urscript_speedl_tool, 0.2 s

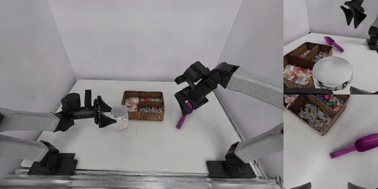R 231 487 436, -22 91 35, 83 -2 56, 74. L -143 548 457, 96 15 26, 26 -2 -96, 70. Camera 678, 0 66 75, 100 -1 0

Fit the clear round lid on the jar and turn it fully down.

speedl(in_tool([0.001, -0.003, 0.000, 0.00, 0.00, 0.00]), a=5) # right
rq_move(0) # right
speedl(in_tool([0.018, -0.076, -0.109, 0.06, 0.01, 0.02]), a=5) # left
rq_move(60) # left
